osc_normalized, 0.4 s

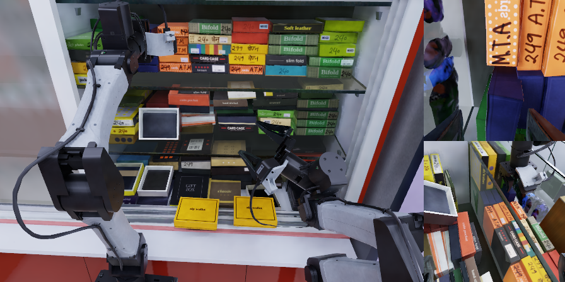R 201 -46 340, 35 85 38, -13 -36 92, 97. L 370 255 561, 99 4 11, 11 0 -99, 49. Camera -383 -9 664, 87 9 -49, 11 -99 0

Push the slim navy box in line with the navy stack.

[0.000, 0.000, 0.000, 0.000, 0.000, 0.000, -1.00, -0.090, 0.015, 0.168, 0.012, -0.100, -0.006, -0.02]
